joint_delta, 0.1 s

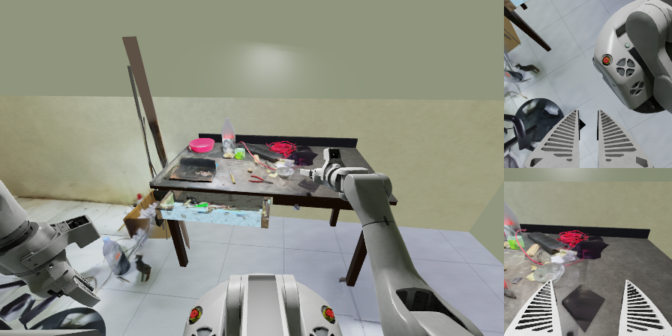R joints -67 0 1 -102 -1 -54 1, 515 -245 93, 91 -2 -42, -2 -100 1, 119. L joints 157 77 -69 -133 -42 79 -40, 42 422 27, 15 -5 -99, -62 -78 -5, 32. Base. Camera -239 23 527, 88 1 -48, 0 -100 -1

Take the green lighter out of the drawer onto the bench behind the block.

L500500500500500500500501 B510500488
